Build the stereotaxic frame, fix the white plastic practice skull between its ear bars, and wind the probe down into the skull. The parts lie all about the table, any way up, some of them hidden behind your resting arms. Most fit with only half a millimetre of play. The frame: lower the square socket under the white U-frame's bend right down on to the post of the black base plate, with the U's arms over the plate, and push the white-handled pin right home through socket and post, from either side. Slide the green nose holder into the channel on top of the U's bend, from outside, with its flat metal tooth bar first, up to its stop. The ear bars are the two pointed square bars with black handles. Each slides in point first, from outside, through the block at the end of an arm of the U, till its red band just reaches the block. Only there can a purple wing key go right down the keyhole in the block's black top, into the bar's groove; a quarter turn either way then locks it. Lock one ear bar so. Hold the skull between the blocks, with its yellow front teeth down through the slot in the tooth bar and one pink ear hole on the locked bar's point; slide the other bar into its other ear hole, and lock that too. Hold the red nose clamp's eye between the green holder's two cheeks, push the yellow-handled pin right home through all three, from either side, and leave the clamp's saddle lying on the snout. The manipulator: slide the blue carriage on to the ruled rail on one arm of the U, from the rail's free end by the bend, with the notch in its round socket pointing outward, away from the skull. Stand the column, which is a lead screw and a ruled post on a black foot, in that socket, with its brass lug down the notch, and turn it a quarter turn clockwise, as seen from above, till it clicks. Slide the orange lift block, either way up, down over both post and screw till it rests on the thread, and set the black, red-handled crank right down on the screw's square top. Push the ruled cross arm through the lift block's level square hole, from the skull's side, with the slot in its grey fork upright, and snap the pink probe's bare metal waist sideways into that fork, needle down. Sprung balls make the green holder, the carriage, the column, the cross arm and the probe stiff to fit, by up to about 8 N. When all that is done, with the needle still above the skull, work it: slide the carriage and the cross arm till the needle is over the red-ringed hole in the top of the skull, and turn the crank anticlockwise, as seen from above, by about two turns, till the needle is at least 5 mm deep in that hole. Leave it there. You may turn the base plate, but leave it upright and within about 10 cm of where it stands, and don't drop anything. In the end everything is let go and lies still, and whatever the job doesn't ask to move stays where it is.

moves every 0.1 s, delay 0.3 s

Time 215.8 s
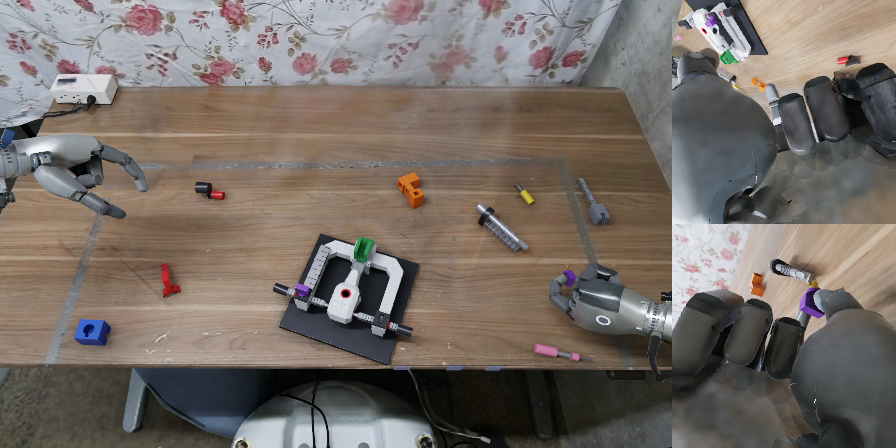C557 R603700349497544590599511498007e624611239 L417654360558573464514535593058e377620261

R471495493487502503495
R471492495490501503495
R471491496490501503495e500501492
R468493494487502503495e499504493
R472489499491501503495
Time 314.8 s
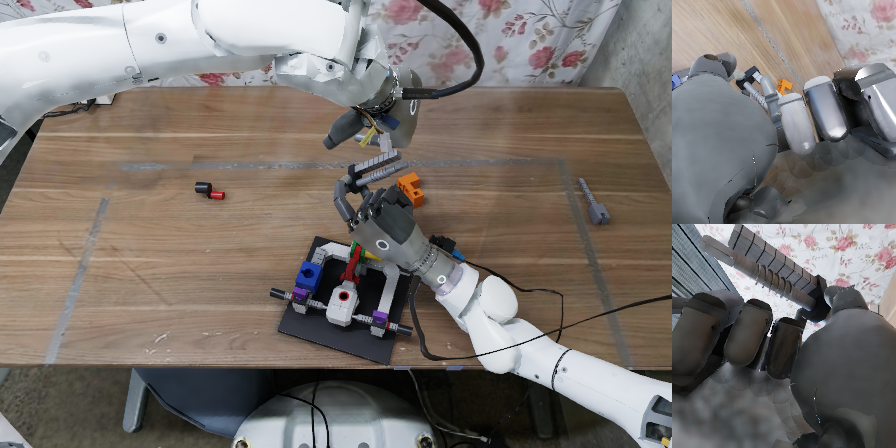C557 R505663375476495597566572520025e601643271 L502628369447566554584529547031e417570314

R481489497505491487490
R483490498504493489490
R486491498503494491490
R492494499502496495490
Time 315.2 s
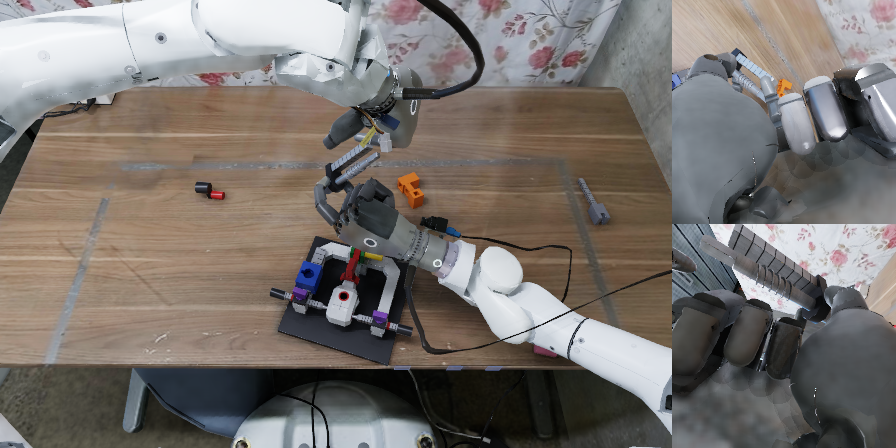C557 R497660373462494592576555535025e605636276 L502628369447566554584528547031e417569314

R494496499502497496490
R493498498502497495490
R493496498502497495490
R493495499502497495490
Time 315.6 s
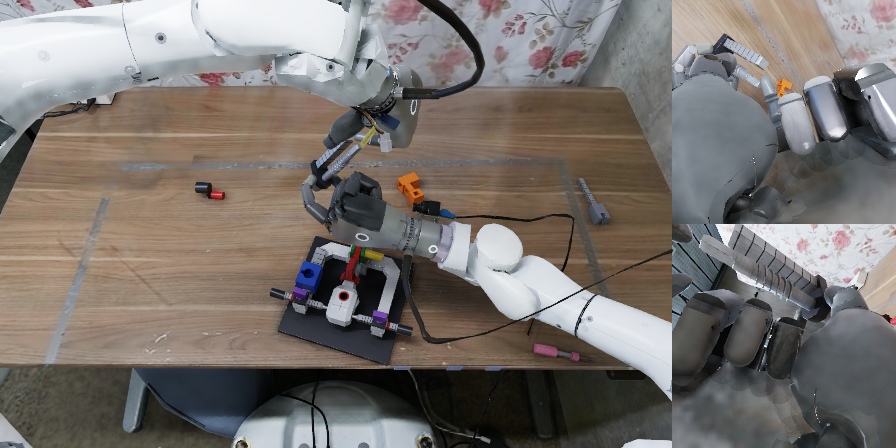C557 R493657372456495590578547541025e606632279 L502628369447566554584528547031e417569314

R493496499502497495490
R492495499502497495490
R495497499501498497490
R498498499 Le499495498
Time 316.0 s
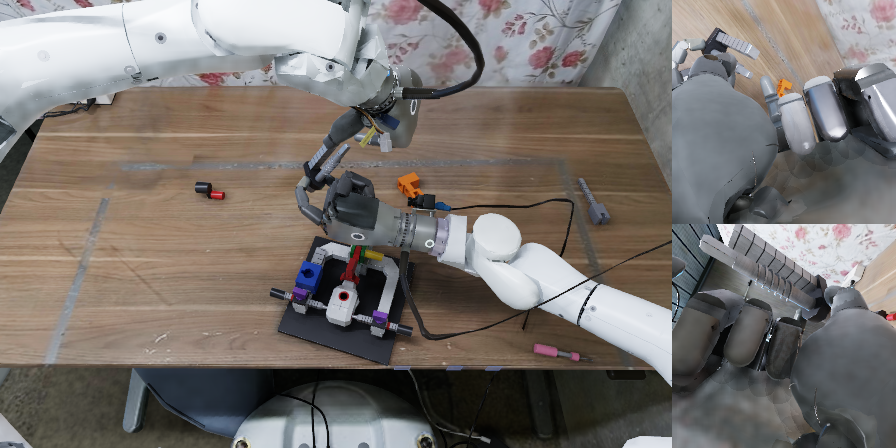C557 R490656372452496588580540545025e607630281 L502628369447566554584528547031e417569314

Le499495498
hold
hold
hold
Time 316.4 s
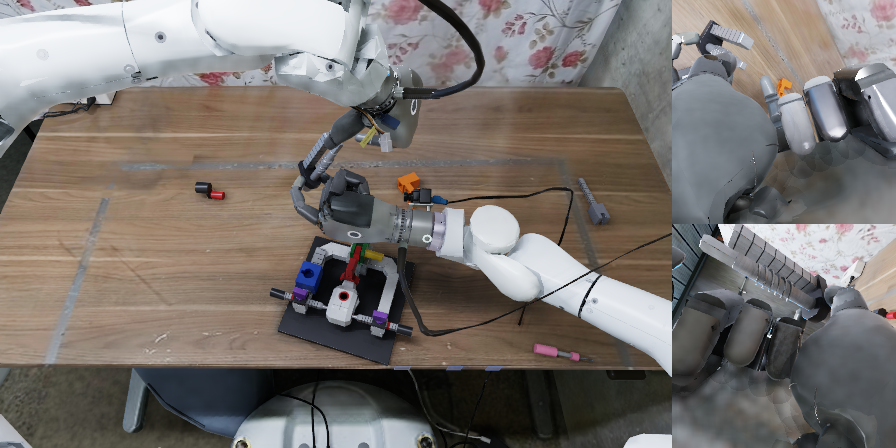C557 R489656371451496587580537547025e607629282 L502628369447566554584528547031e417569314

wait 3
L495506505
L491511510
L490512509
L492511507
L494509507499500499500
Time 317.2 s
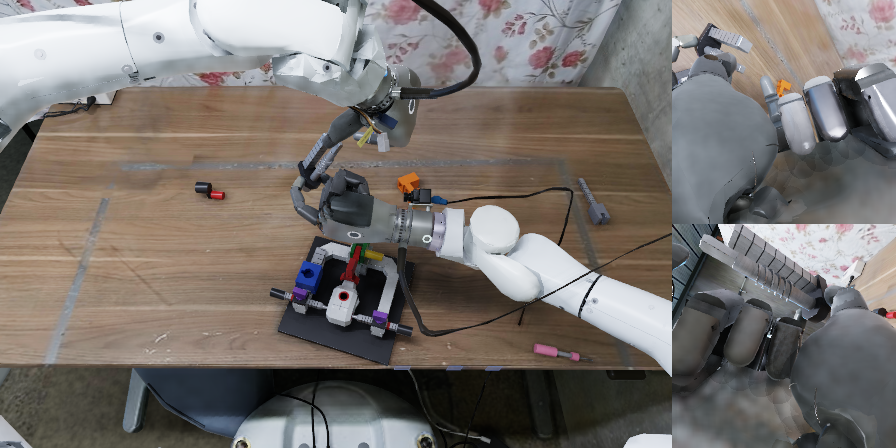C557 R489656371450496587580537547025e607629282 L501630371448566554584528547031e416569314

L494509506
L495506504
L496505503
L496505504
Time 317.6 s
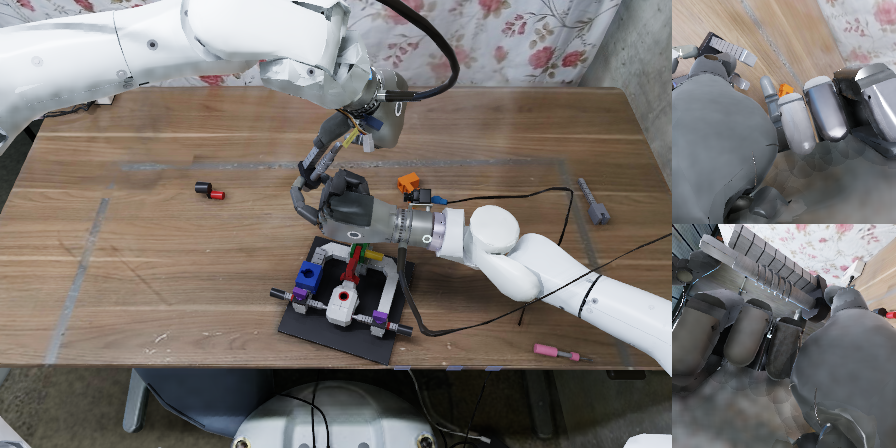C557 R489656371450496587580537547025e607629282 L498633373448567554584528547031e414571313

L495506504
L495506504
L496506504
L497504503
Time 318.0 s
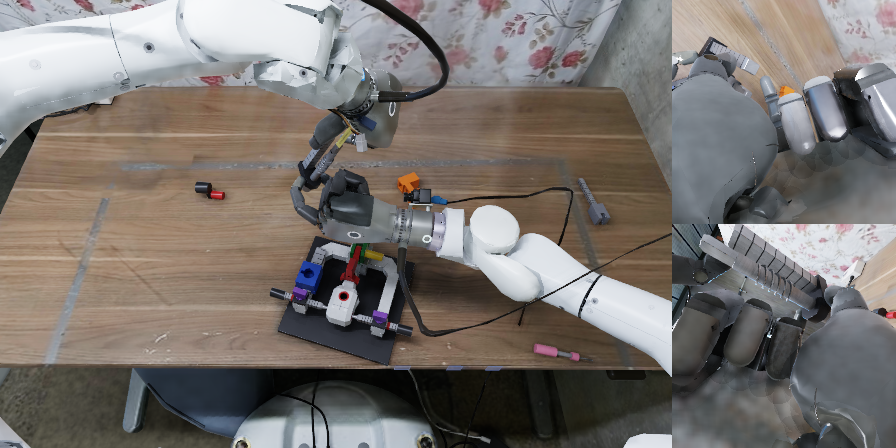C557 R489656371450496587580537547025e607629282 L497635374448567554584528547031e413572313

L498502501
L499501500500499501469
L499501500500499501469
L500501500500500500488
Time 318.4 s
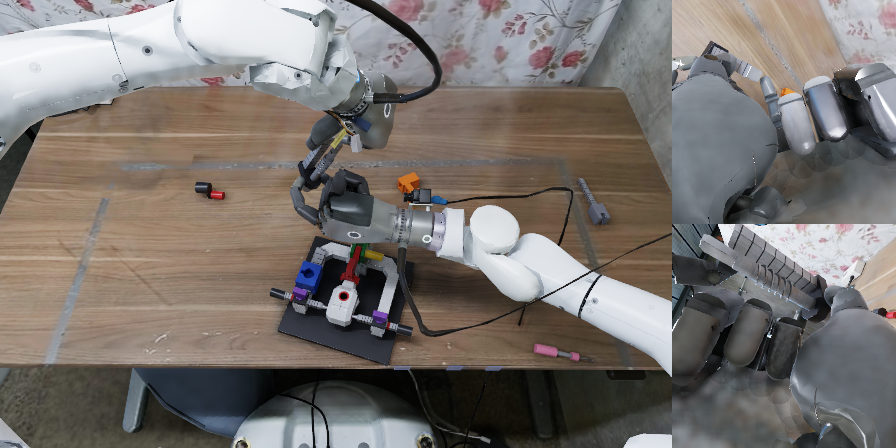C557 R489656371450496587580537547025e607629282 L496636375448567554584528547031e413573313

L501501500499500500488
L500501500499500500488
hold
hold
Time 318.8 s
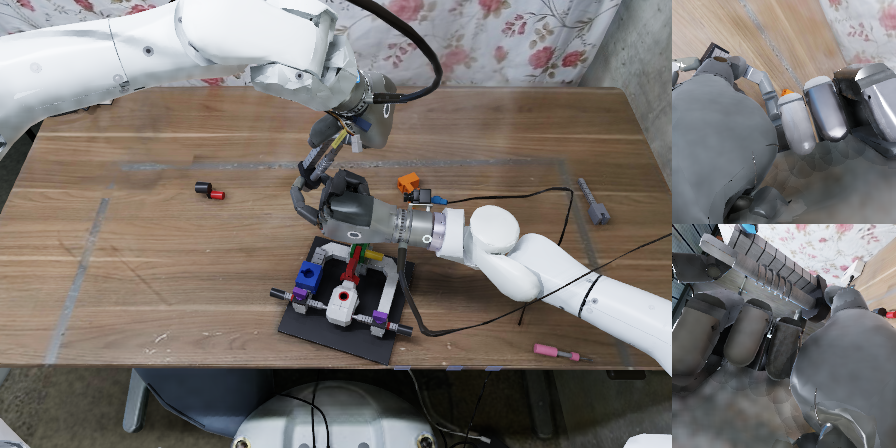C557 R489656371450496587580537547025e607629282 L496636375448567553584528547014e413573313

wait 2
R500499500500500500523
R500499500500500500523
R500499500500500500518
hold
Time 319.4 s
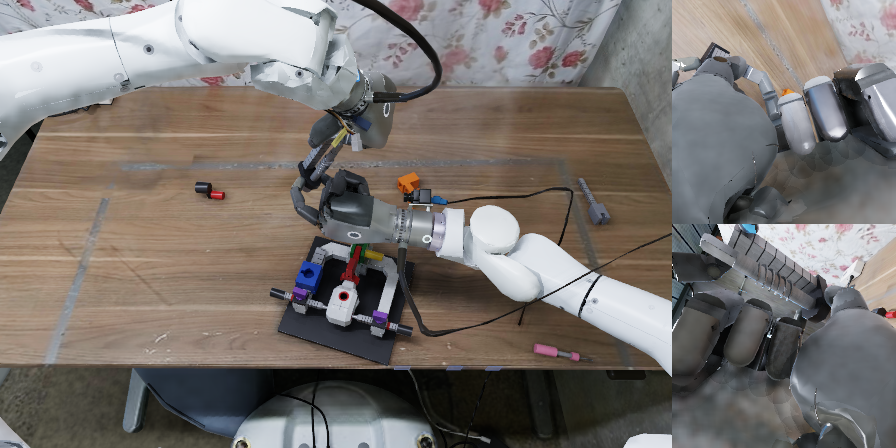C557 R489656371450496587580537547025e607629282 L496636375448567553584528547014e413573313

hold
hold
hold
R503501496
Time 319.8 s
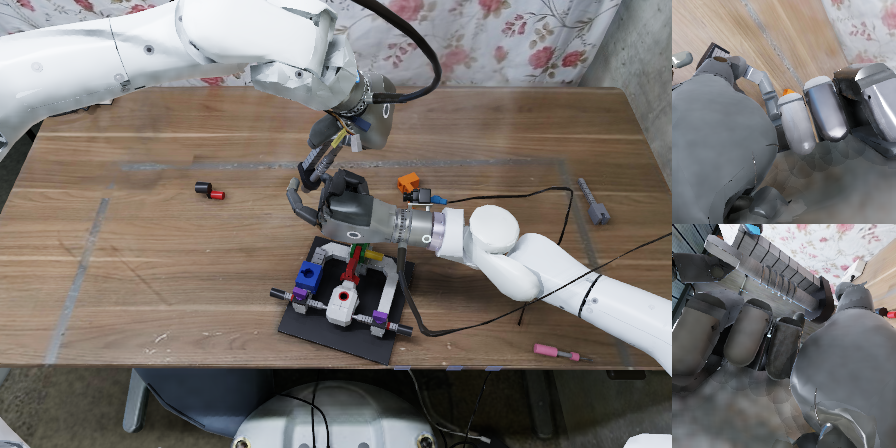C557 R489655371450496587580537547043e607628281 L495637375447567553583529547014e413573313

R505501492
R508502484
R509502479
R506502484
R504501486
R505501486
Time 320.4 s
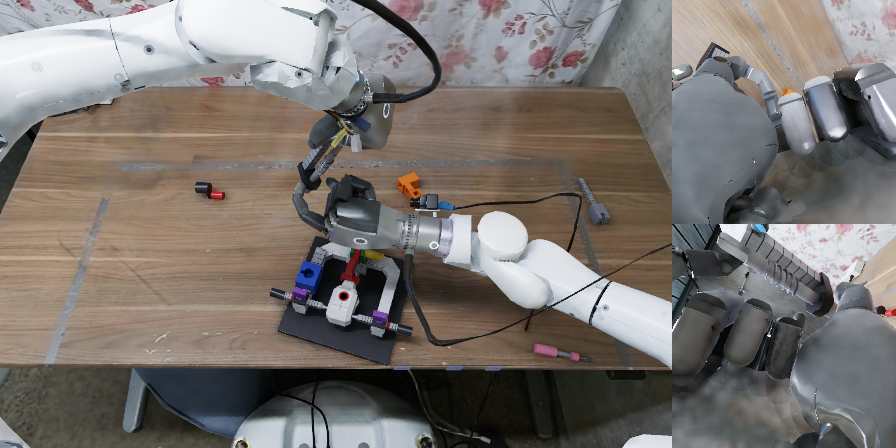C557 R493656367451496587580537547043e610627278 L495637375447567553583529547014e413573313

R505503487
R503502489
R503502490
R503502491
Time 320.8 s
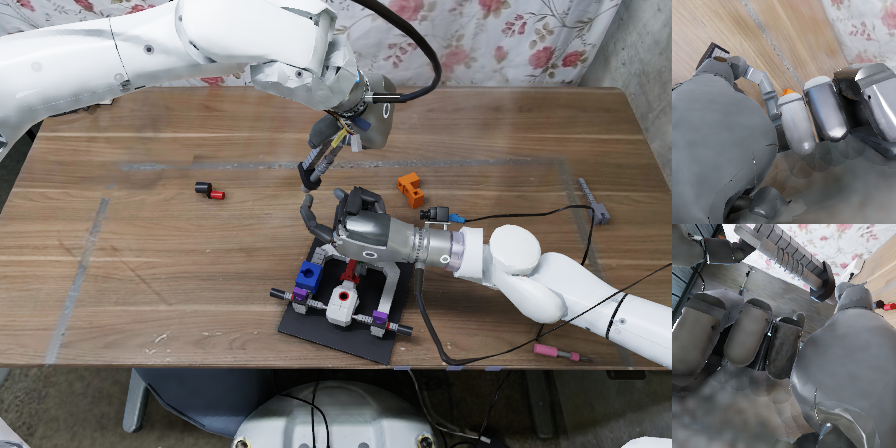C557 R495655362451496587580537547043e613625275 L495637375447567553583529547014e413573313

R503503491
R503503491
R502503492
R500502495
